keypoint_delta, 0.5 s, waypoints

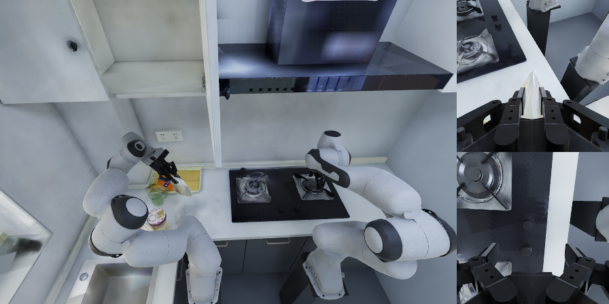R 466 898 732, 1 100 -2, 9 -2 -100, 85. L -279 872 729, 66 71 -23, -33 0 -94, 18. Camera 1193, 0 68 73, 100 0 0

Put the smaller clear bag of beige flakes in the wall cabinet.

R500500500 L502284409529492614494493582
